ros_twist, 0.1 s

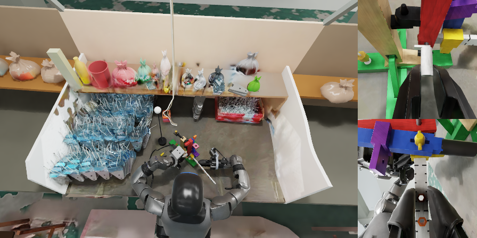R 256 -60 108, -1 100 -2, -4 -3 -100, 14. L 283 32 105, 52 -57 -63, -73 -68 2, 13. Camera -134 31 1120, 56 4 -83, 7 -100 1

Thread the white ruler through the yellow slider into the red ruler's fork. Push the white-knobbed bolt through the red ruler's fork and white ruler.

right_twist: {linear: {x: -0.004, y: -0.001, z: -0.001}, angular: {x: 0.01, y: 0.02, z: 0.03}}
right_gripper: {position: 0.000}
left_twist: {linear: {x: 0.008, y: -0.003, z: -0.005}, angular: {x: -0.07, y: -0.05, z: -0.10}}
left_gripper: {position: 0.000}
